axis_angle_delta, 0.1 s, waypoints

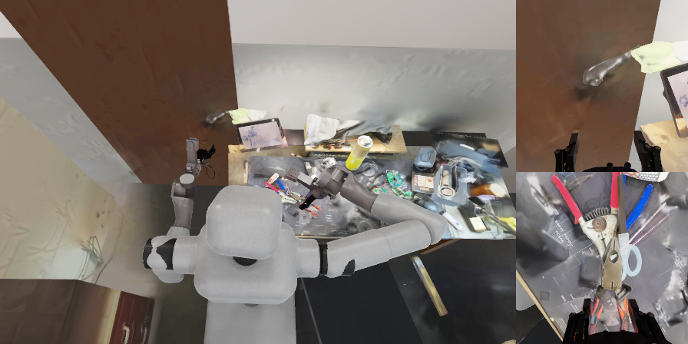R 311 -223 76, 8 22 -97, 85 -53 -5, 47. L 567 236 108, 94 -14 -31, -15 -99 0, 70. Camera -164 -32 1217, 48 1 -88, 3 -100 0

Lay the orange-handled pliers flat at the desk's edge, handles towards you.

right position: -0.6 -1.0 -0.3; rotation: 0.03 0.01 -1.00 9.8; gripper: 0.2
